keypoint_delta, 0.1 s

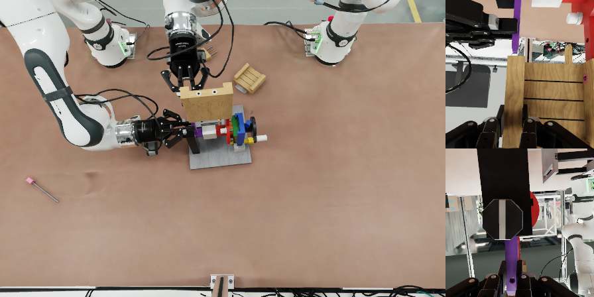R -119 692 333, 99 -1 12, -12 -6 99, 16. L -107 568 348, 8 36 -93, 99 4 10, 24. Camera 932, -2 94 34, 100 2 0

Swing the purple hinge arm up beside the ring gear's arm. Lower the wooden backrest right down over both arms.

R500500500498499516502501484 L499506498478500498525502503
